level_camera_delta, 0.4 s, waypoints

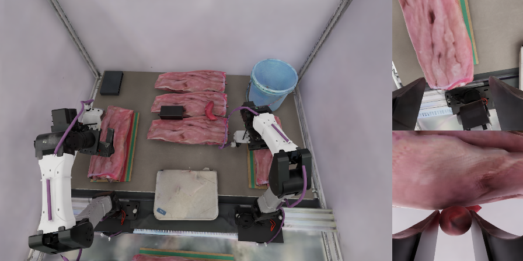R 322 840 382, 45 89 -3, 3 2 100, 42. L -362 737 318, 10 87 48, 98 0 -20, 91. Camera 968, 0 88 47, 100 0 0

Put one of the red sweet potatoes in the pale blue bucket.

R500501502502502503458 L500500500500500500500
